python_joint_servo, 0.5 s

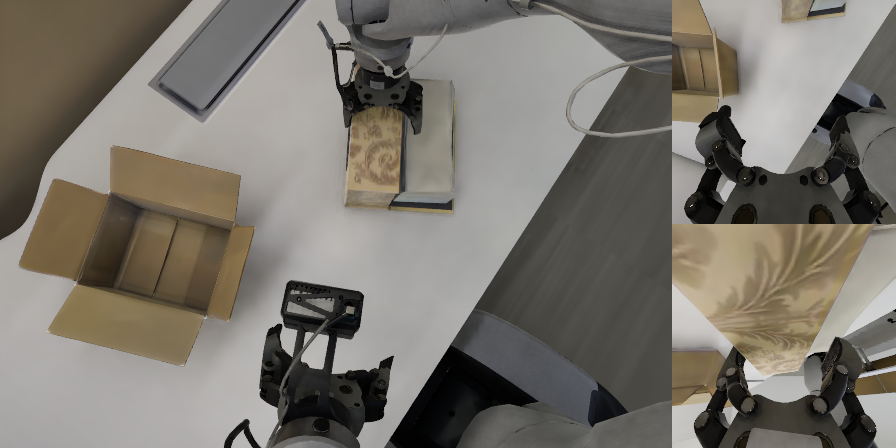R joints 28 -74 -88 -63 116 40 48, 443 -314 110, -23 14 -96, -84 -53 12, 111. L joints -57 -68 49 -130 -36 9 -17, 311 17 266, 22 -41 -89, -89 -46 -1, 120. Camera 335 -21 771, 11 -17 -98, -81 -58 1
right.servo_j([0.484, -1.299, -1.539, -1.097, 2.031, 0.705, 0.842])
right.gripper.move(0.111)
left.servo_j([-1.002, -1.181, 0.851, -2.261, -0.624, 0.165, -0.297])
left.gripper.move(0.120)

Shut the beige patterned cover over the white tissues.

right.servo_j([0.649, -1.220, -1.604, -1.340, 2.064, 0.562, 0.739])
